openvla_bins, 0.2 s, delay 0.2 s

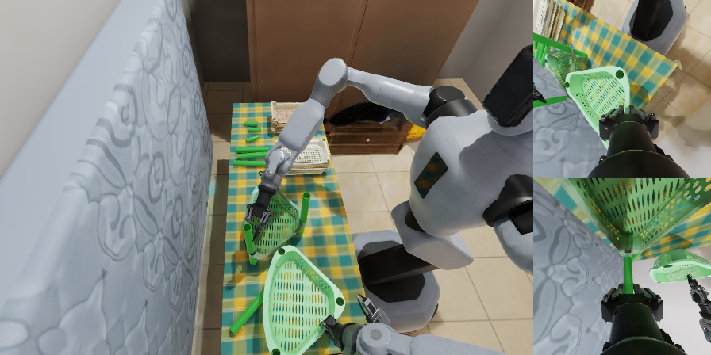R -60 213 970, -34 93 -16, 92 29 -27, 28. L 168 454 847, -22 34 91, 60 78 -14, 14. Camera 1119, 0 -60 -80

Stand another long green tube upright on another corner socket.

128 129 129 128 128 128 0 128 128 128 128 128 128 0
